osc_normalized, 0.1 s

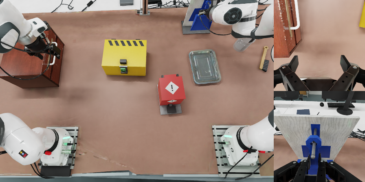R 761 -398 206, 75 0 -66, 0 -100 0, 21. L 404 484 303, 0 0 -100, -1 -100 0, 88. Camera -39 5 1038, 32 4 -95, -1 -100 -5

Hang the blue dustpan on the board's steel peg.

[0.013, 0.000, 0.000, 0.000, 0.000, 0.000, 1.00, 0.000, 0.000, 0.000, 0.000, 0.000, 0.000, -0.99]
